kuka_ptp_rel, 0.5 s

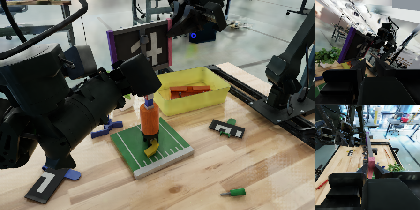R joints -15 69 64 -27 -14 -9, 61 -87 302, -2 85 -52, 100 3 1, 12. L joints -24 97 44 66 -59 -20, -27 32 277, 58 -81 10, -73 -46 51, 20. Camera -391 168 452, 75 -37 -55, -45 -89 0

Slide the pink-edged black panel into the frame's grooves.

R: PTP_REL {A1 -0.14, A2 -0.22, A3 -0.18, A4 -0.14, A5 -0.31, A6 -0.42}
R: GRIP(0.0)
L: PTP_REL {A1 2.69, A2 -10.96, A3 -2.58, A4 -11.50, A5 6.66, A6 3.08}
L: GRIP(20.6)
